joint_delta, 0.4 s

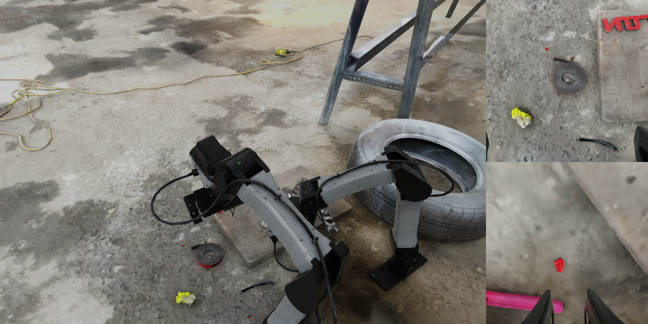R joints 53 102 70 -56 0 2, 195 24 48, 2 2 -100, 77 -63 0, 23. L joints 12 77 101 -84 6 11, 277 268 309, 50 0 -86, -2 -100 -1, 98. Camera -250 505 916, 66 -41 -63, -53 -85 0

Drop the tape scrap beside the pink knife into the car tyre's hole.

R504512489506493504501 L500500500500500500501
